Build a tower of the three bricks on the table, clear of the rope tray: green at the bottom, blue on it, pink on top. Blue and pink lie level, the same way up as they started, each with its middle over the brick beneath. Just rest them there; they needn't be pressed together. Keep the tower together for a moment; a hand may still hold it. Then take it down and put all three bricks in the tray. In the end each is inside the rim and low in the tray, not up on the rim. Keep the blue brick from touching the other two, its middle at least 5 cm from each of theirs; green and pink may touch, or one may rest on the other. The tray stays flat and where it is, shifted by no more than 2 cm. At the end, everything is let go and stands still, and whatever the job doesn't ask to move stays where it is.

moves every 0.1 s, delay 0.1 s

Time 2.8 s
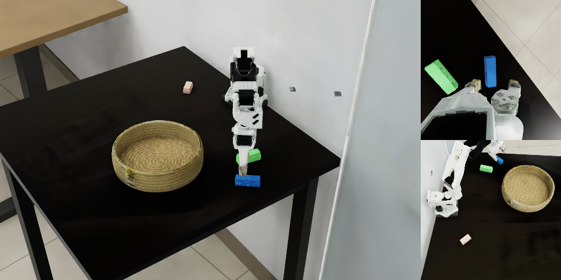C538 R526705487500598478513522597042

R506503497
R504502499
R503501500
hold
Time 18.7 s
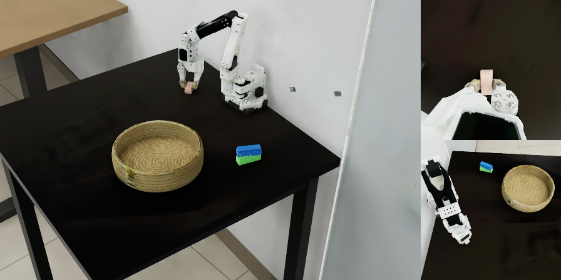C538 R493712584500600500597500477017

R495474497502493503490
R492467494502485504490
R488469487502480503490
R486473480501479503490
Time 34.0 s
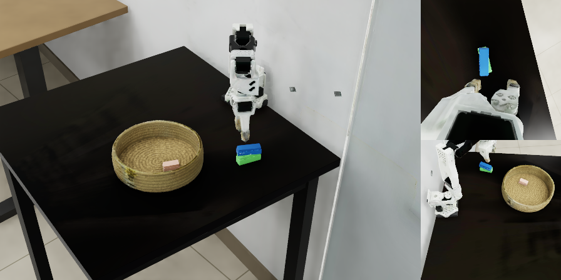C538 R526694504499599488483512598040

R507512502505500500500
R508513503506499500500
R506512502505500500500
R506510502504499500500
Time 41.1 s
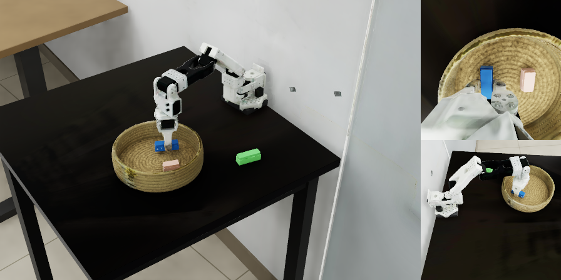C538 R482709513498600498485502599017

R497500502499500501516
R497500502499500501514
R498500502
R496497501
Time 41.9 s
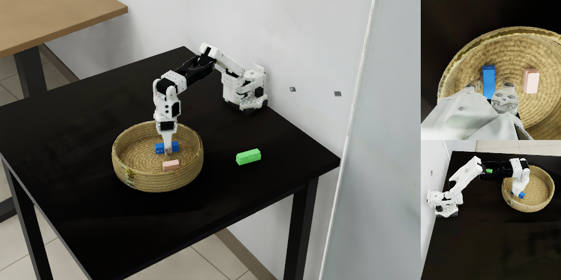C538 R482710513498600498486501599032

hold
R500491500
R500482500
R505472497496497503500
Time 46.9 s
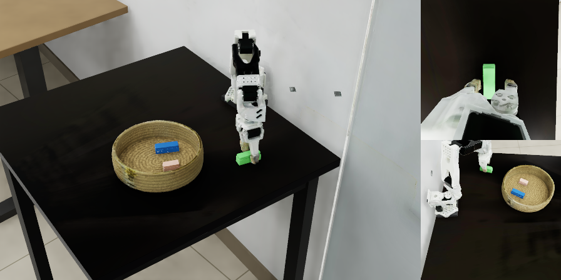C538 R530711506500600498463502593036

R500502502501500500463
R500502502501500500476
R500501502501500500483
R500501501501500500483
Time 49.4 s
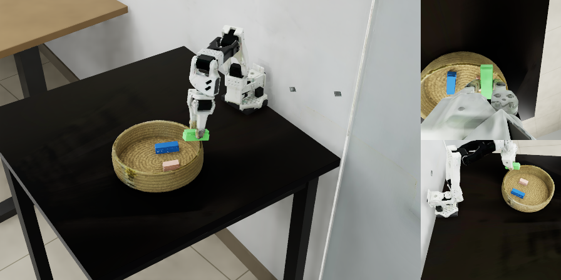C538 R499691500486595471462522590017

R463499497496501508490
R462500498496501508490
R464503499496501508490
R463506500497501508490
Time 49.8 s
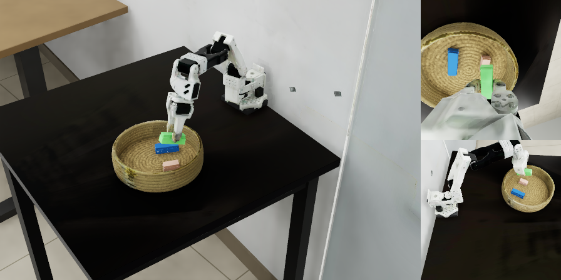C538 R485693498478592468461522590017

R464507501498501508490
R474510502497500507490
R484513502498500505490
R489513503499500503490
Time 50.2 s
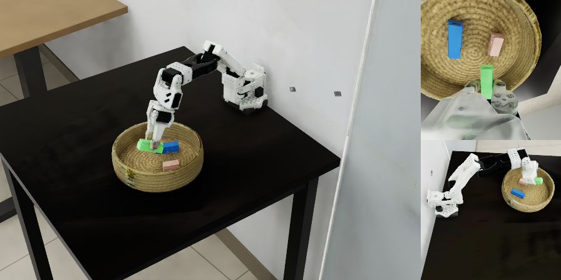C538 R474698498470588465460522589017

R489509502498500504490
R491508504
R492507503
R494504503500500502490
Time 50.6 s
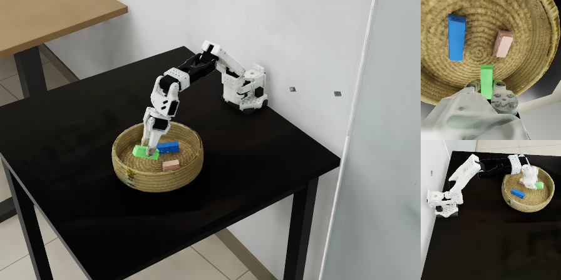C538 R471702498467587464460522589017

R495502502
R496503502
R496503502
R496504502
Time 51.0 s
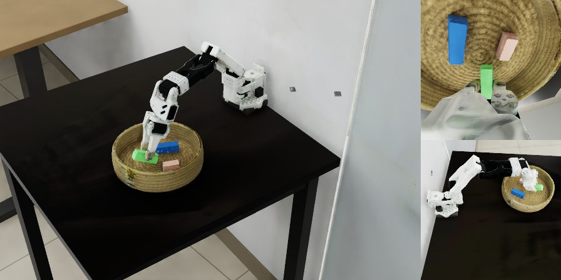C538 R471705498467587464460522589017

R496501502
R496499502499500501516
R496498502500500501516
R497498502500500501514
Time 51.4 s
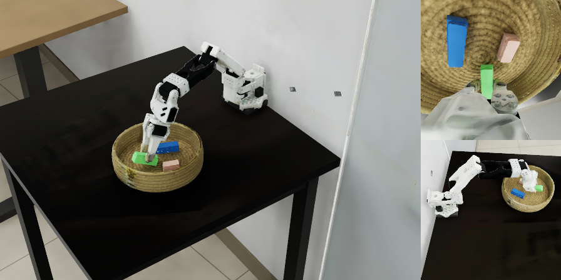C538 R471706498466587463460522589023

R496497502
R496497502
R498497501
R499498500
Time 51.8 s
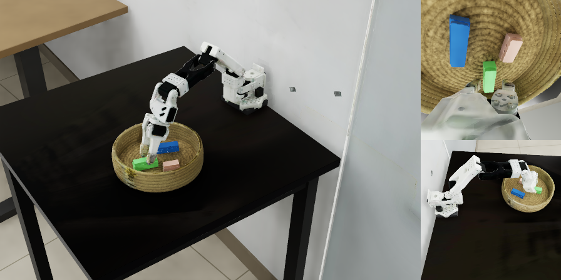C538 R470707499466587464460522589032

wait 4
R499485500
R499470500499500501500
R499460500495500505500
R502460501493500506500
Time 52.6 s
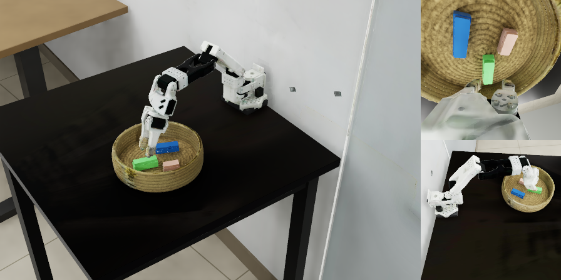C538 R470699499465586463460522589032

R508464508498500501500
R513472514505500496500
R506481507
R500491501
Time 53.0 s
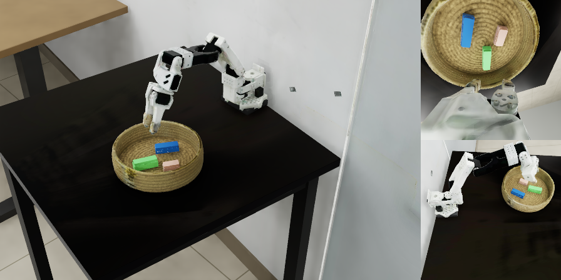C538 R473687503466587464460521589032

hold
hold
hold
hold
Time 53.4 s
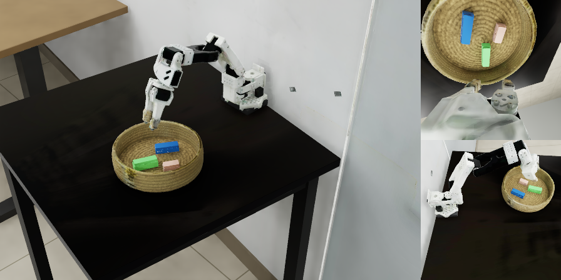C538 R473685503465586463459522589032

hold
hold
hold
hold
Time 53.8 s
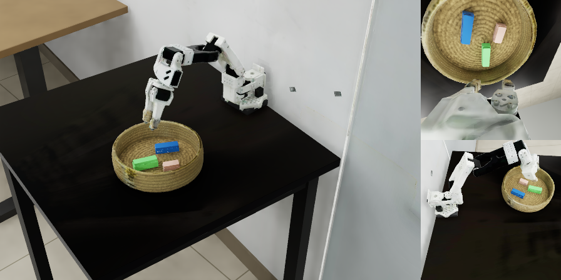C538 R473685503465586463459522589032

hold
hold
hold
hold
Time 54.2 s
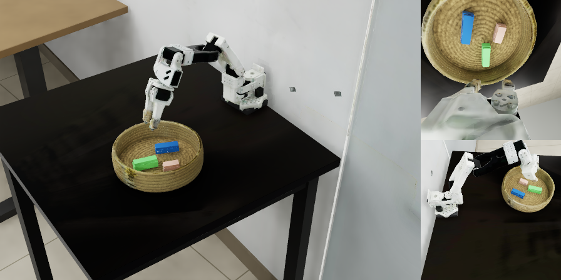C538 R473685503465586463459522589032

hold
hold
hold
hold
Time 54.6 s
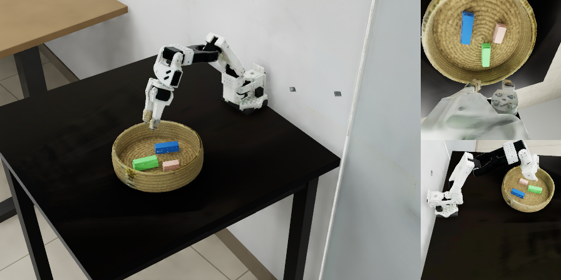C538 R473685503465586463459522589032

done
